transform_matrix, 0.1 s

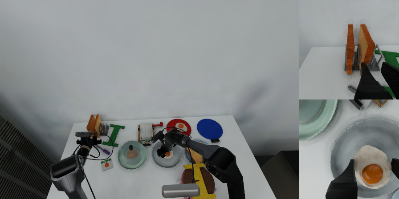R 353 -34 52, 13 10 -99, 67 -75 1, 69. L 466 409 98, 93 -4 -37, -5 -100 -1, 31. Camera -101 59 959, 70 -2 -71, -5 -100 -2
right matrix: 0.733 0.667 0.134 0.353 0.659 -0.745 0.100 -0.034 0.167 0.015 -0.986 0.052; gripper: 0.069
left matrix: 0.374 -0.051 0.926 0.466 -0.028 -0.999 -0.043 0.409 0.927 -0.010 -0.375 0.098; gripper: 0.031

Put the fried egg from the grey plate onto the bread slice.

right matrix: 0.771 0.621 0.138 0.353 0.615 -0.783 0.092 -0.060 0.165 0.014 -0.986 0.062; gripper: 0.064
left matrix: 0.374 -0.050 0.926 0.466 -0.028 -0.999 -0.043 0.409 0.927 -0.010 -0.375 0.098; gripper: 0.029
